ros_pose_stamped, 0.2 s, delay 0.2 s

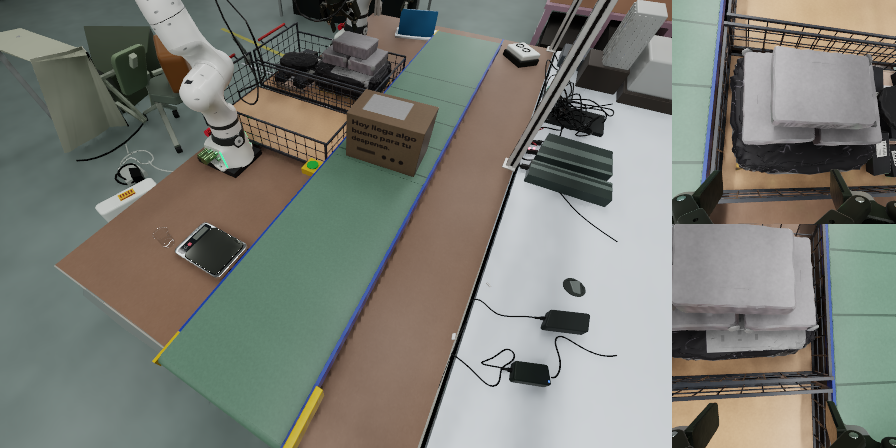R 224 -5 373, 19 23 -95, 98 3 21, 90. L 271 307 373, -20 -42 -89, -97 -3 24, 90. Camera 879 -1129 872, -32 51 -80, 85 52 -1
right_pose: {position: {x: 0.2237, y: -0.0046, z: 0.3733}, orientation: {x: -0.680, y: -0.717, z: -0.153, w: 0.010}}
right_gripper: {position: 0.0895}
left_pose: {position: {x: 0.2705, y: 0.3068, z: 0.3729}, orientation: {x: 0.715, y: -0.657, z: 0.068, w: 0.228}}
left_gripper: {position: 0.0900}

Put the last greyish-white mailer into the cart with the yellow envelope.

finished: true
